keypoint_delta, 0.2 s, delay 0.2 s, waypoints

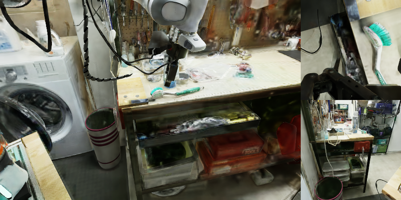R 59 314 627, -21 97 15, 10 -13 99, 87. Camera 428, -2 55 83, 100 4 0

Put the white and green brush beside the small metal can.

R501501500501500503497501495
